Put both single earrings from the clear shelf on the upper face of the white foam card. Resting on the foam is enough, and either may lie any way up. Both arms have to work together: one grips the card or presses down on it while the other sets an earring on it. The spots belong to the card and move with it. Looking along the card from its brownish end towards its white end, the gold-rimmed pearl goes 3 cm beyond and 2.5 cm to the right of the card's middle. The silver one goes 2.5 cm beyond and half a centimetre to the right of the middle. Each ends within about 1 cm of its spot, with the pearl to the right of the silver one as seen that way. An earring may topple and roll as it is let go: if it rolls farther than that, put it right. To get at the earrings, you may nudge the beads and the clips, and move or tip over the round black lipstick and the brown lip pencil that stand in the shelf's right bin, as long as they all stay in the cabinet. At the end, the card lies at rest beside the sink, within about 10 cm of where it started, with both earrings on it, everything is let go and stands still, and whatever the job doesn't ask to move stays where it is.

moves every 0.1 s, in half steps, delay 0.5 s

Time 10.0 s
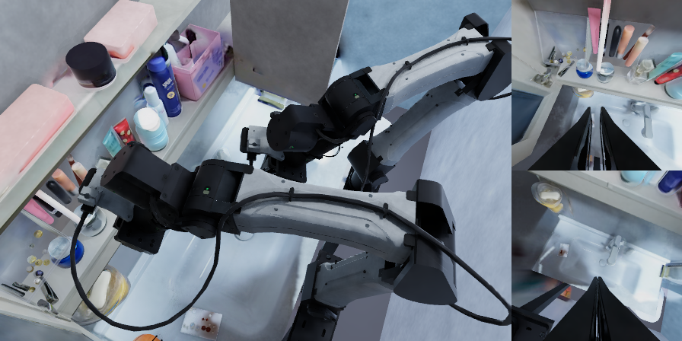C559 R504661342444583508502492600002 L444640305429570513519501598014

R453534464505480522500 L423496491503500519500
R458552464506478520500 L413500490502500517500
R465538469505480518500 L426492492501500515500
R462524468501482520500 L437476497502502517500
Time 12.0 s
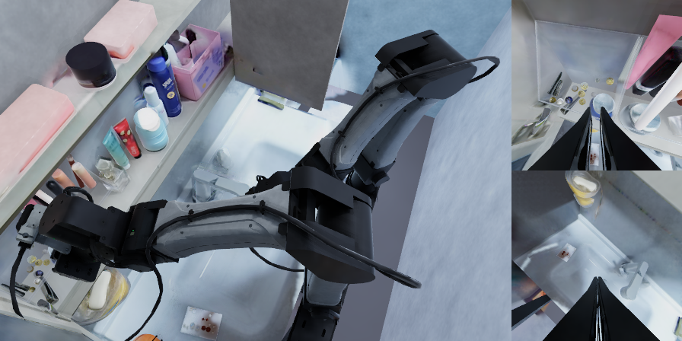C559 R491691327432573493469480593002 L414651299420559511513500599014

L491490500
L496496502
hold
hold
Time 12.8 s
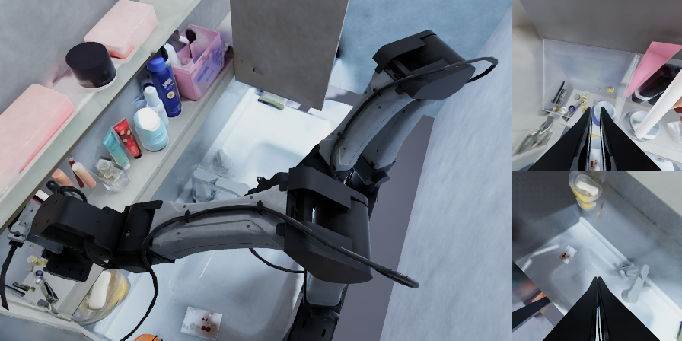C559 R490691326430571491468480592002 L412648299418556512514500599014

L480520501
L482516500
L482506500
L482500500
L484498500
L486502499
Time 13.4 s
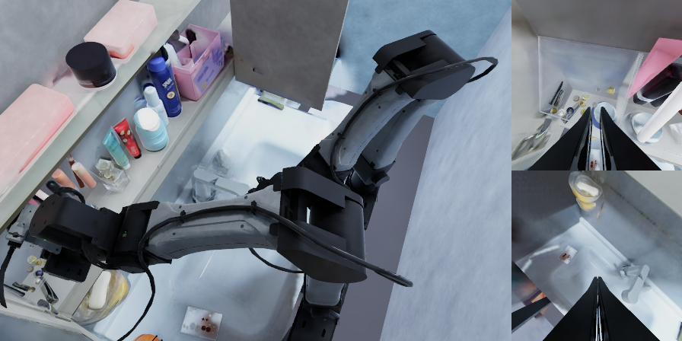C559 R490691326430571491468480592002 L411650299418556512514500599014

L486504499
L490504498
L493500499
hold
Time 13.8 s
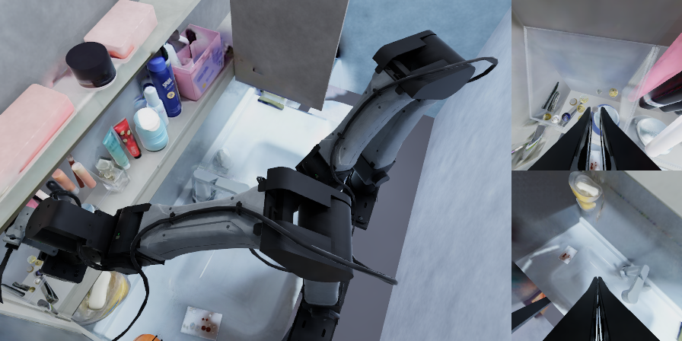C559 R490691326430571491468480592002 L408653299419557512514500599014

hold
hold
hold
hold
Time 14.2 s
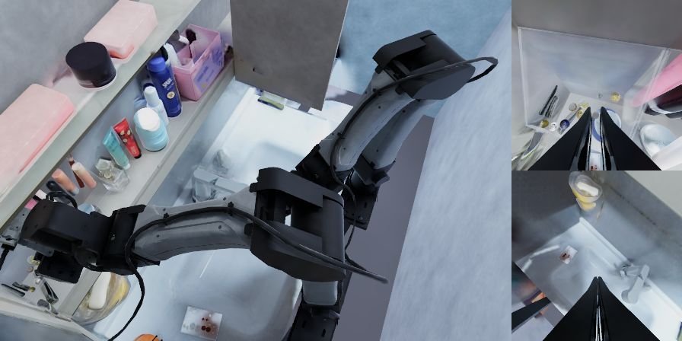C559 R490691326430571491468480592002 L406654299418556512514500599014

L500500500500500500492
L500500500500500500492
hold
hold
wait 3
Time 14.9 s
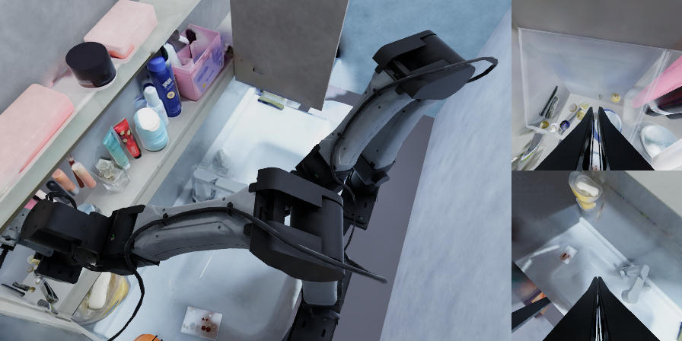C559 R490691326430571491468480592002 L406653299418556512514500599008

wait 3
L504488500
L508478498
R494522494500490500500 L538478495
R488546486501480502500 L570482490
R482564478500472504500 L597486487
R477536478497476511500 L583488490
R462520468492474518500 L578504490501496497500
R452514462488470524500 L582526488502490495500
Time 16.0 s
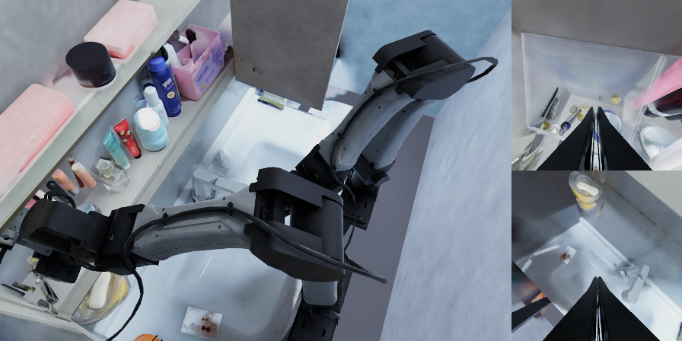C559 R490692326431571491467480592002 L406653299418556512514500599007

R454534461491466521500 L595542483502486490500
R462518468491474521500 L570524487502488495500
R454514461490470524500 L551530484503478496500
R444518455487466527500 L543554484503470494500
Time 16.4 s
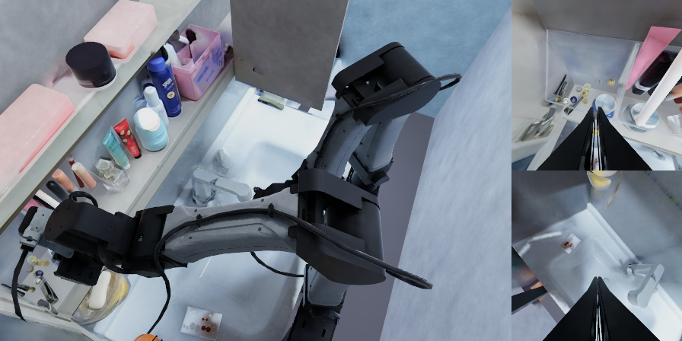C559 R492705325437576487456479587002 L416649297417554512514500599007

R446532459490466524500 L546572484506466490500
R453540459492462523500 L542572482507462492500
R454538457490460524500 L532564479506458494500
R455542458492460523500 L527562479504458495500
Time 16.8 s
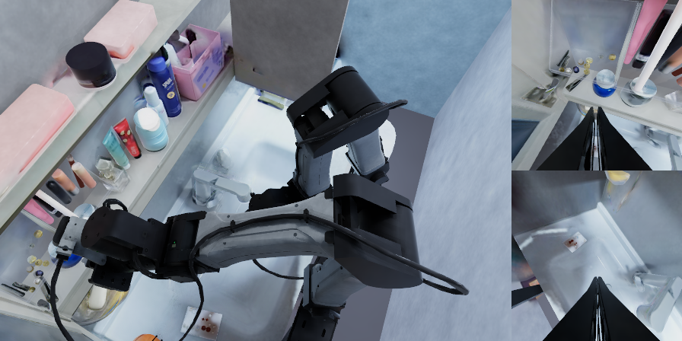C559 R491715322438575478445479581002 L427654295419557509510499599007

R463550461493462522500 L526572477505458493500
R470554461493460522500 L530578475505458493500
R476560463494460519500 L532578474505456493500
R478564467496460518500 L532578476505456493500
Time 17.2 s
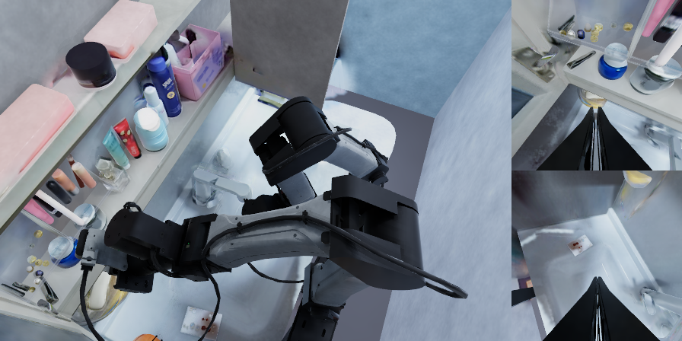C559 R487725318439572467435479573002 L433665294422562500497496600007

R480566467496462518500 L532576476505456493500
R486570469498462517500 L534578475502456492500
R495546478497470511500 L531556477502466495500
R494546476498472513500 L532558479500466496500
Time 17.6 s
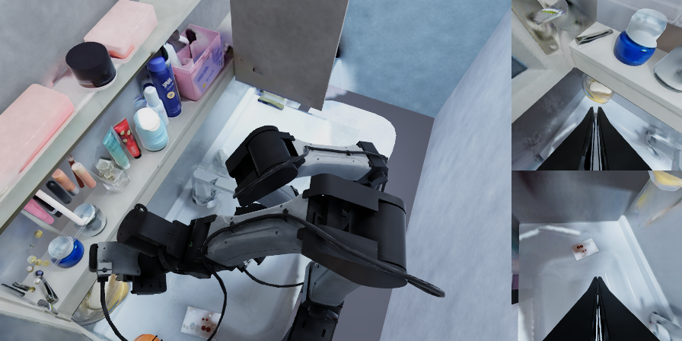C559 R482737314442568455424476561002 L436675292425566489480494598007

R489552472498472513500 L531564477500464496500
R489576467498468513500 L535582477500462491500
R499556478499476507500 L533564478498470492500
R504552469500480509500 L533560478499468494506
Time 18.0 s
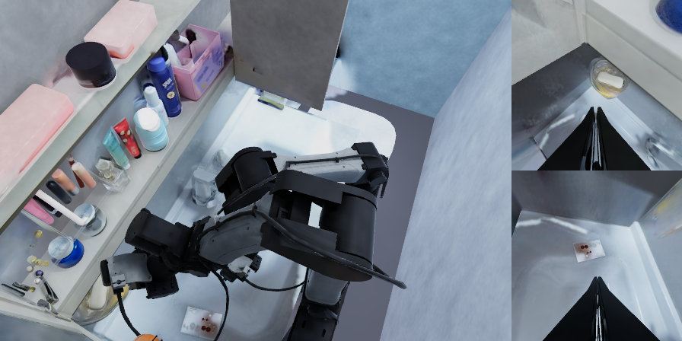C559 R479750310446564446417471547002 L438687290432570478463493593006

R497550456500484513500 L529560478500466496500
R492564443500484518500 L532580476498462492500
R495544457500488513500 L528558480496470493500
R491530466501494515500 L524552481497468495500
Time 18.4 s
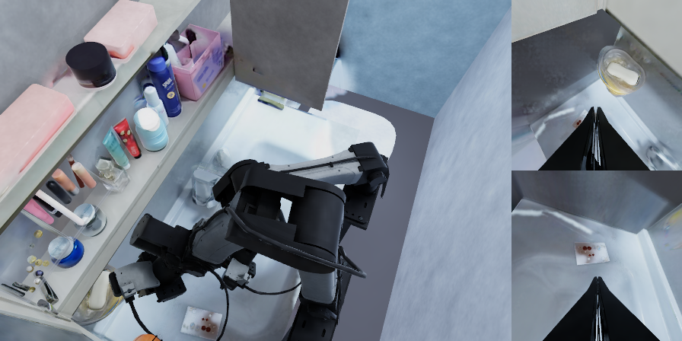C559 R476759306449560439414464537002 L441698289439573471450493586006

R483520468502500517500 L522554482498466496500
R477524465501502520500 L526572477496462493500
R486522465500502518500 L539586475496460488500
R488518477500504513500 L543586475495460487500
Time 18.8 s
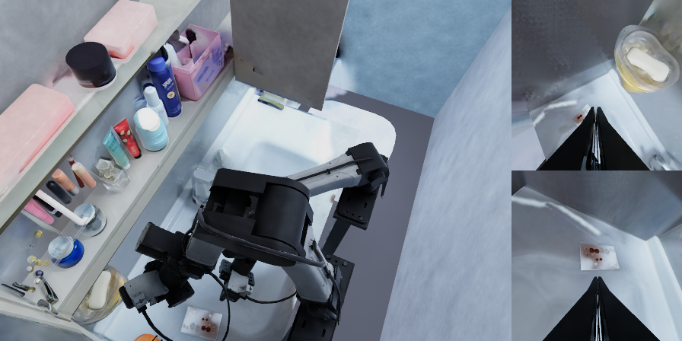C559 R476768299451558435414459529002 L444709287447577464438494579005

R485514485499506512500 L543580475495460487500
R486508491500506509500 L546582475494460485500
R488506490499504507500 L549584476493458483500
R493504495498504505500 L553580476491460482500
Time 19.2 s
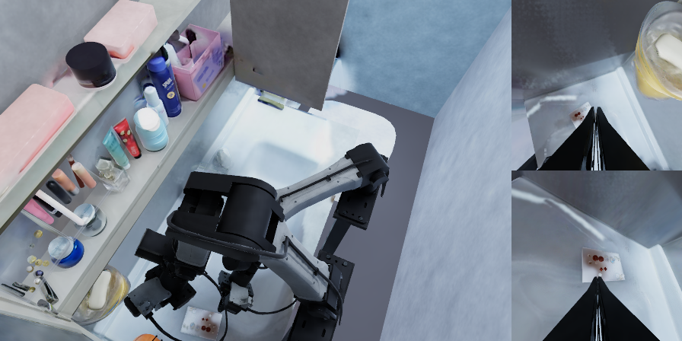C559 R474773293448554434416452526002 L444719285454579459428493569005

R495504498 L555580480490458481500
R496502502 L558582481489458479500
R496502502 L559578482489460479500
R496500500 L564578484490460476500
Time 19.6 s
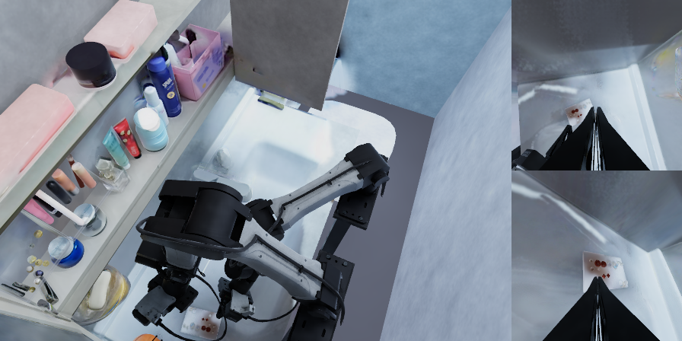C559 R473775289445552435419447526002 L445733285464582455417493555005

R496500500 L569574486489462474500
L570570487490464473500
L572548486490474473500
L573538488490478473500
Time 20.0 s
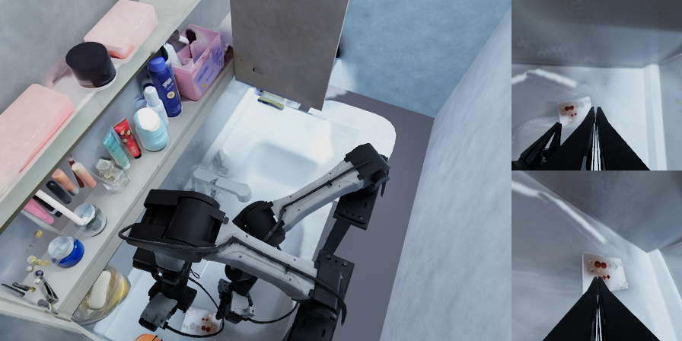C559 R473776289444552435420446526002 L445748285476584452407495538005

L570534487490480473500
L564534488491482475500
L569530488490484473500
L572524486490486473500
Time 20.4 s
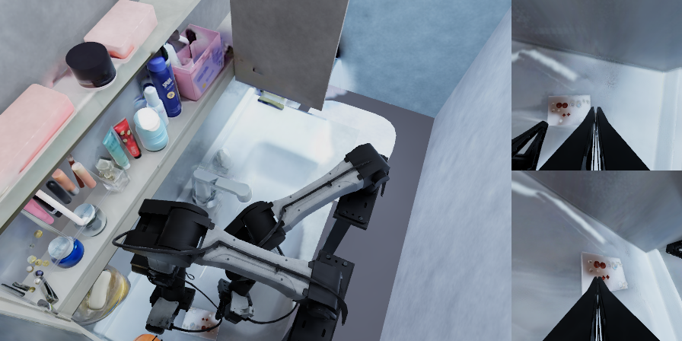C559 R473776289443551435420446527002 L445761285487585450402497521005

L569518486490488473500
L567514485491490475500
L567514485491490475500
L566514483490490476500
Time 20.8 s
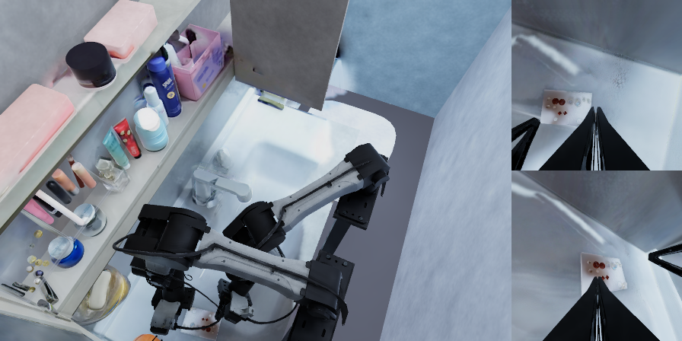C559 R472776289443551435421446527002 L446767286493586450401499512005

L566512483489492474500
L566506483489494474500
L566500483490496476500
L563496482490498476500
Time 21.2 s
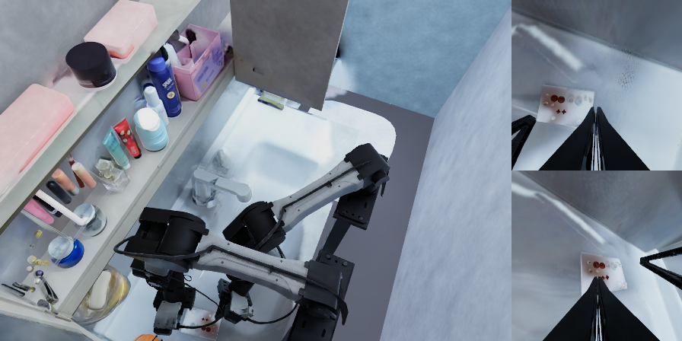C559 R472776289443551435421446527002 L446770286498587450400501506005

L563496482490498476500
L563496482490498476500
L561496483490498476500
L556496481489500479500
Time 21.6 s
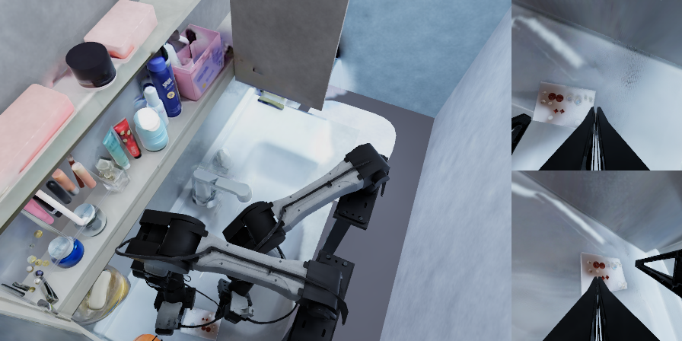C559 R472776289443551435421446527002 L447773287500587451400502503005

L548496483491500482500
L535496488493500488500
L519494492494502492500
L505494497
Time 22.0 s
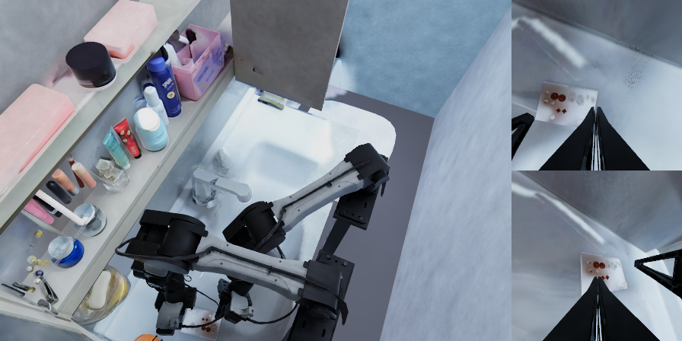C559 R472776289443551435421446527002 L448773286502587450400503502005

L499496498
hold
L495500498
hold
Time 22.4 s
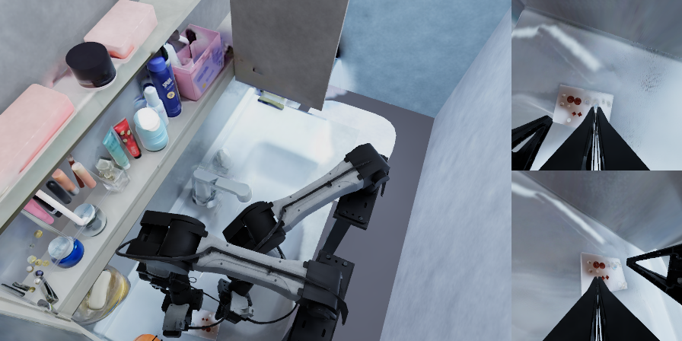C559 R472776289443551435421446527002 L454773285509585448401511501005

hold
hold
R499512503 L498504501
R497522506 L499508503
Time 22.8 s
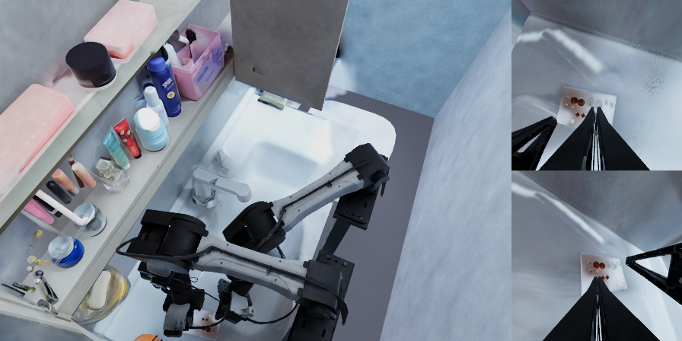C559 R472776289443551435421446527002 L455772284510584446401513502005

R498528505 L499510503
R502530504 L497512504
R503528501 L496512505
R501526502 L494512506
R503518501 L492516506
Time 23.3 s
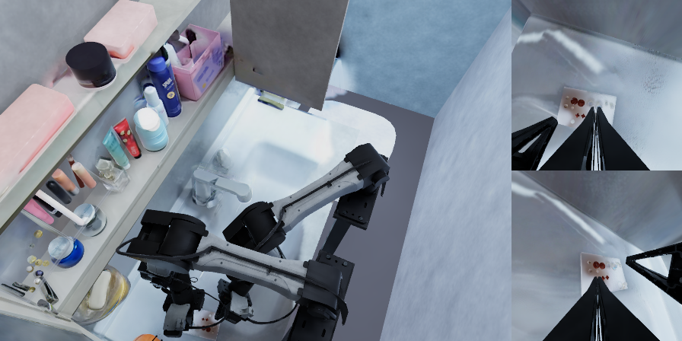C559 R472776289443550435421445527002 L455772284510584446401513502005

R506516503503498494500 L492522506
R510516506505498493500 L490522507503500505500
R510516506505498493500 L490520507503498505500
R510516506505498493500 L489516508503498505500
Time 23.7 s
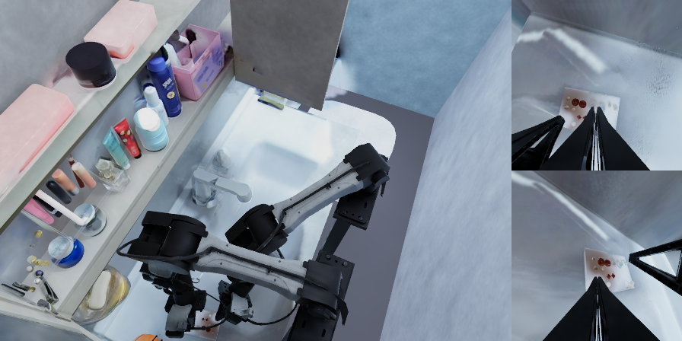C559 R472780289442549435421445528002 L456774284511583446401514502005

R510516506505498493500 L490516510503498505500
R510516506505500493500 L495514512
R510516506503500494500 L498514513
R510516506502500492500 L498516510
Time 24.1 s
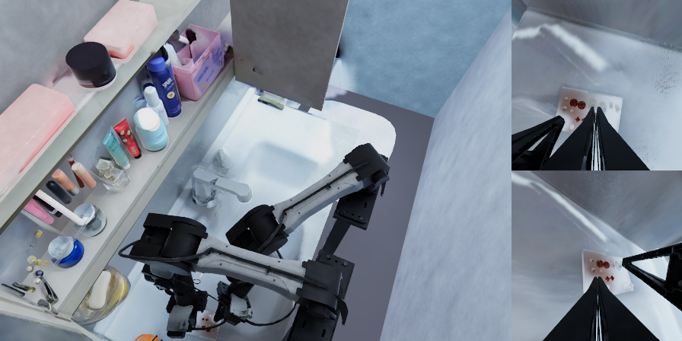C559 R471780288442548434422444528002 L457777284511583446401514502005

R510516506503500494500 L498516505
R509514504503500494500 L499514503
R507512505503500494500 L498508501
R507512505502500495500 L498508501
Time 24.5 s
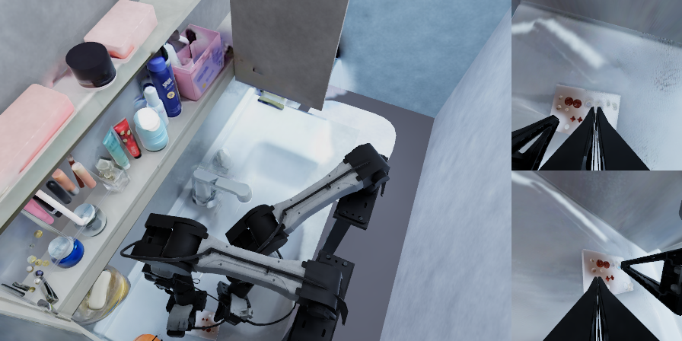C559 R471780288442548434422443527002 L456779285510583446401513502005

R507510505 L498506501
R507510505 L499506503
R507510505 L499506503
R507510505 L499506503
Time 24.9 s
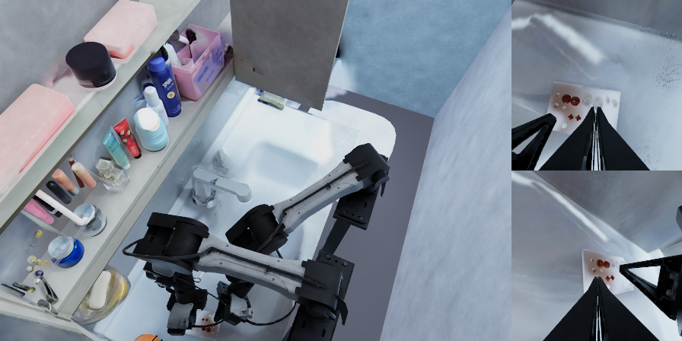C559 R471780288442548434422444527002 L456780286509583446401513503005

R506510503 L499506503
R506510503 L499504503
R506510503 L498504501
R507510505 L498504501
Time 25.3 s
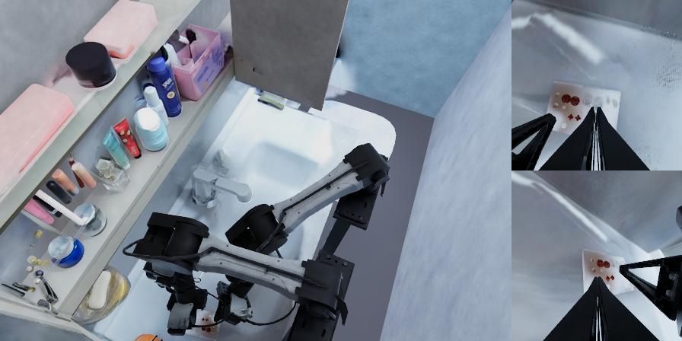C559 R471780288443548434422444527002 L456780286509583446401513503005

R506510503 L499504503
R507510505 L499504503
R507510505 L499504503
R506510503 L499504503
R506510503 L498504501
R507510505 L499504503
R507510505 L499504503503500501514
R507510505 L498502501503500501509
R506510503 L499500503503500501505
R506510503 L500492500
R506510503 L502476499
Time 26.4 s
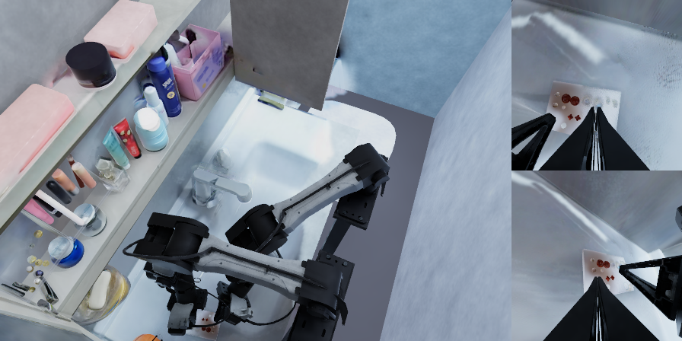C559 R471780288443548434422444527002 L456781286509583446401512502005

R506510503 L502458499
R506510503 L489430497497516504500
R507510505 L469404496496532509500
R507510505 L446382497492546515490
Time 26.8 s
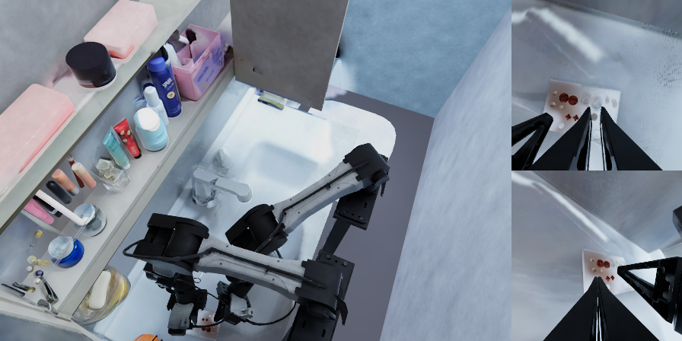C559 R471780288443548434422444527002 L455781286509584447401511502015

R506510503 L422378499492554523490
R506510503 L402372503489560531500
R505510504 L402366503487562532505
R507510505 L413354503484562529505
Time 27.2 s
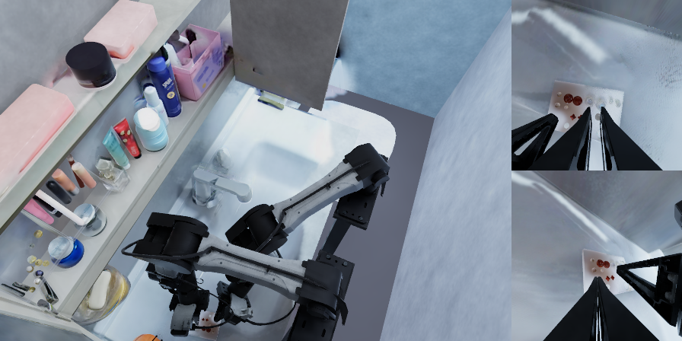C559 R471780288443548434422444527002 L458779285507585448401511504015

R507510505 L420346504483562527500
R506510503 L429332506482562526500
R505510504 L437370504484546522500
R507510505 L444366505482546521500
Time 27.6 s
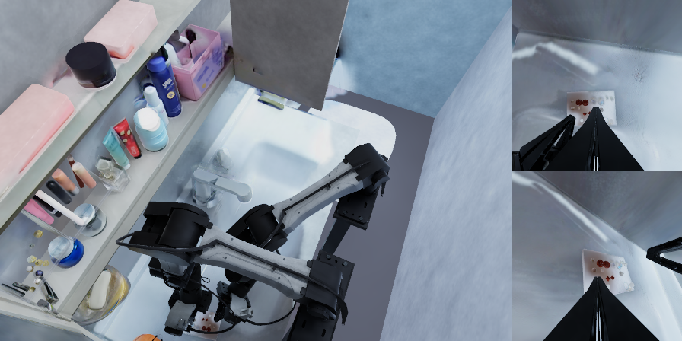C559 R471780288443548434422444527002 L456765284492585449404506526000

R506510503 L454358504481548519500
R506510503 L467334502480552518500
R507510505 L457320505482556521500
R507510505 L452320508483558523500
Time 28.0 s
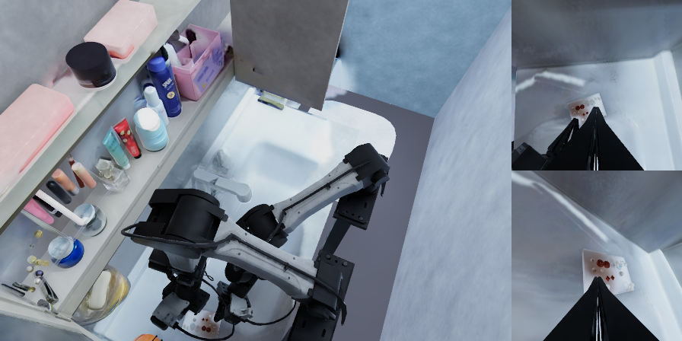C559 R471780288443548434422444527002 L451747285471583452414500552001

R507510505 L462328509483558518500
R506510503 L472334511481560515500
R506510503 L470338516482560514500
R507510505 L473342517481560510500
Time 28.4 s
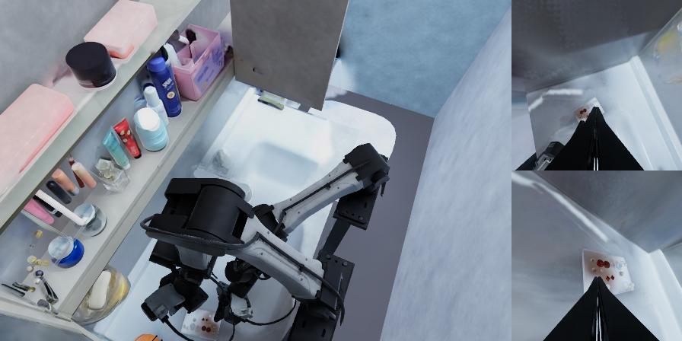C559 R471780288443548434422444527002 L449729285457579457429499570001

R507510505 L471348522481560510500
R507510505 L468350529478560510500
R506510503 L460344535480560513500
R506510503 L456338537481560515500
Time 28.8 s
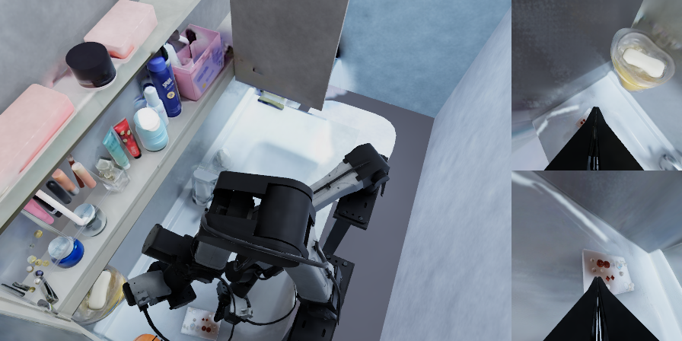C559 R471780288443548434422444527002 L443703286438572468450496587001

R506510503 L445342529483556516500
R507510505 L435346523483552516500
R507510505 L438382515488538511500
R507510505 L449418511490526507500
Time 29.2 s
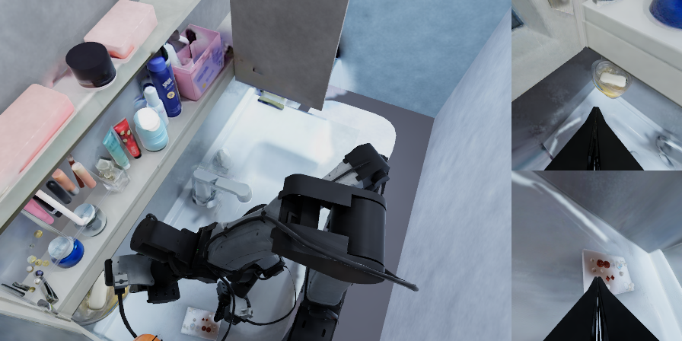C559 R471780288443548434422444527002 L438682289427566482475500597001

R506510503 L464458510492518502500
R506510503 L475472504494512501500
R506510503 L476462502495508507500
R506510506 L475448500497506511500
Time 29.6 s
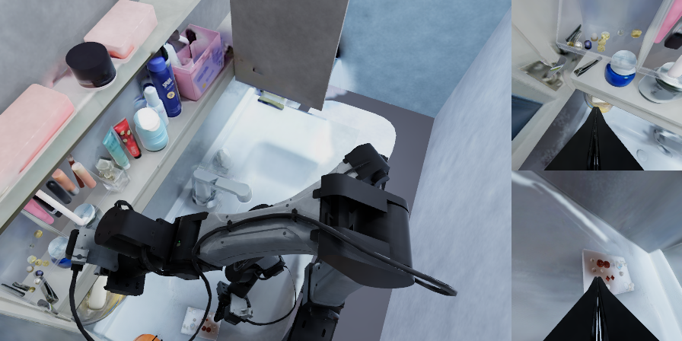C559 R471780288443548434422444527002 L428660292420560496499504600001

R507510505 L475444500498504513500
R507510505 L475446500498504513500
R507510505 L477448499498504513500
R505510504 L477452499497502511500
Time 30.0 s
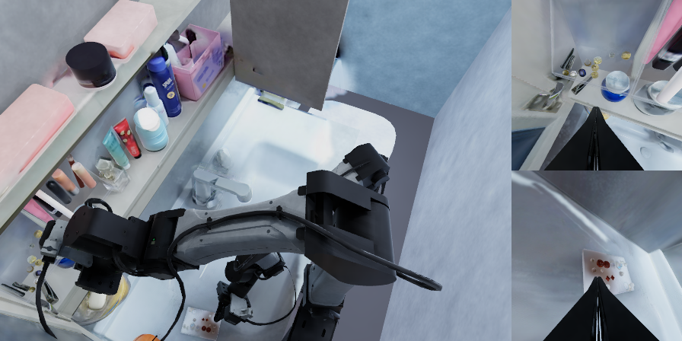C559 R471780288443548434422444527002 L422657293422563502507507600001

R505510504 L481452499498502513500
R506510503 L487452500496502514500
R506510503 L491454500496502514500
R507510505 L491454500498502513500
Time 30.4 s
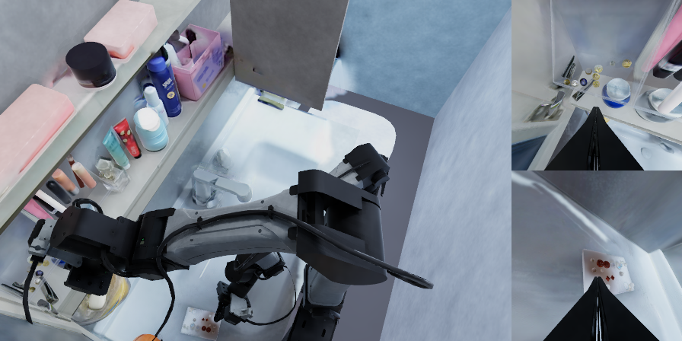C559 R471780288443548434422444527002 L419656292422562503509507599001

R507510505 L493454499498502513500
R506510503 L491454500498502513500
R506510503 L493458499498500513500
R507510505 L496464500498500510500
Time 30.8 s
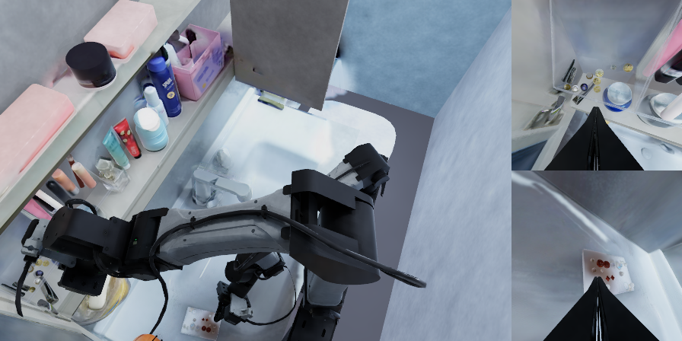C559 R471780288443548434422444527002 L417655292422563503509507599001

R507510505 L497470499498500510500
R506510503 L497472499500500509500
R505510504 L497480499499500507500
R506510503 L497488499
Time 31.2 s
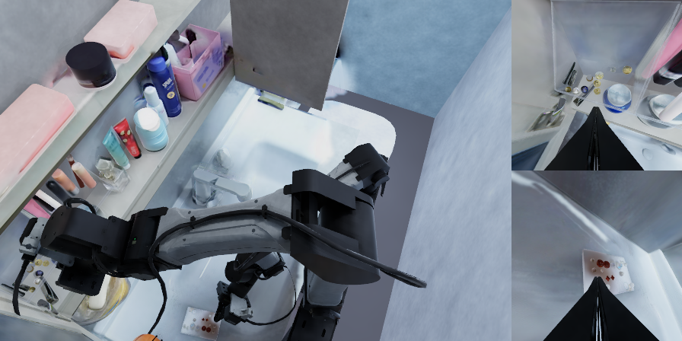C559 R471780288443548434422444527002 L416654292422562503510507599001

R507510505 L497496499
R507510505
R507510505
R506510503
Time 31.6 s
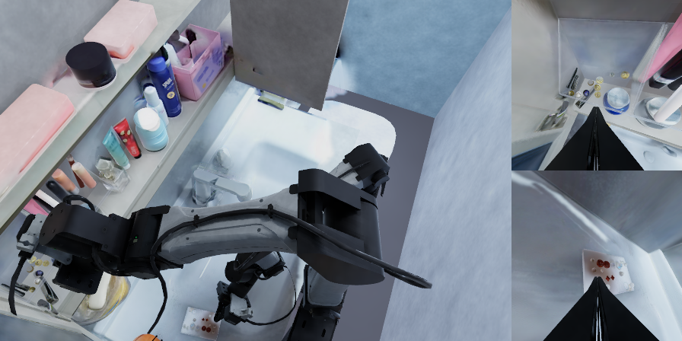C559 R471780288443548434422444527002 L416651292420560503510508599001

R505510504
R506510503
R507510505 L483502498
R507510505 L467502497
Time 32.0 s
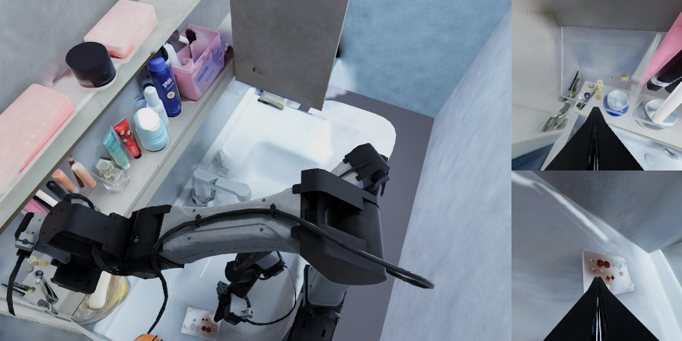C559 R471780288443548434422444527002 L416650292419558503510508599001

R506510503 L465504498
R506510503 L469522496499498494500
R507510505 L474538498500500491500
R507510505 L478538498500500491500
R506510503 L479532500501500493500
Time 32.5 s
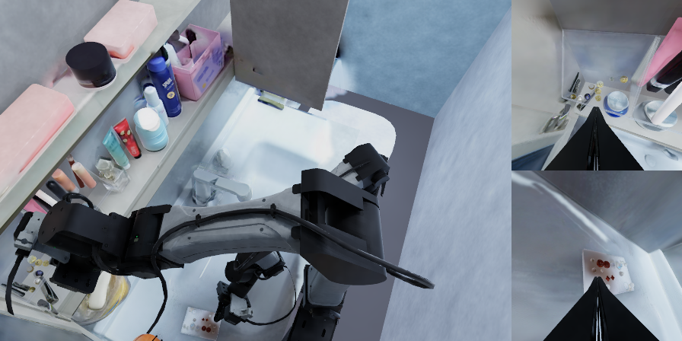C559 R471780288443548434422444527002 L415648292418557503510509599001

R505510504 L482526500
R506510503 L485528501
R507510505 L486528499
R506510503 L486530499
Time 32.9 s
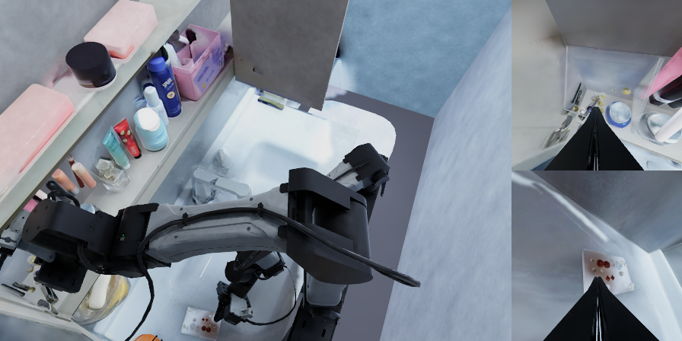C559 R471780288443548434422444527002 L411647292418556503509509599001

R506510503 L484530495
R506510503 L483530493
R507510505 L486528494
R507510505 L487528498
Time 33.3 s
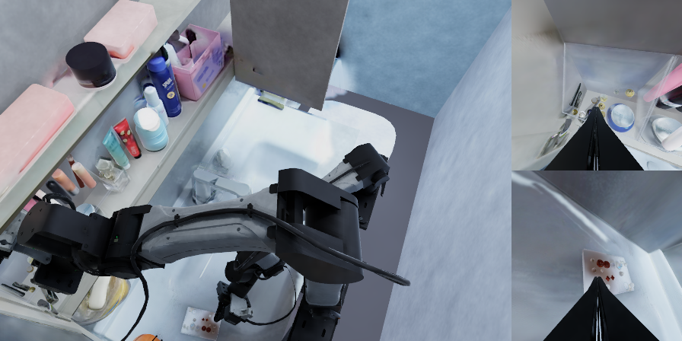C559 R471780288443548434422444527002 L409648292418557503509509599001

R507510505 L489530501499502494500
R505510504 L489532501499502494500
R505510504 L492532502501502493500
R506510503 L494530501501502493500
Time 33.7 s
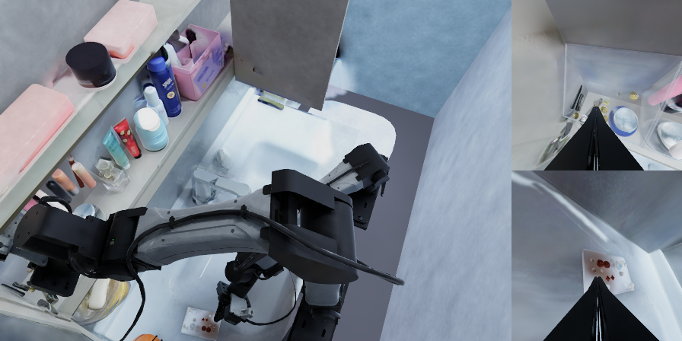C559 R471780288443548434422444527002 L407649291418556502508509599001

R506510503 L494528501502502495500
R507510505 L494528501502502495500
R506510503 L494530501502502495500
R507510505 L496528502501500493500
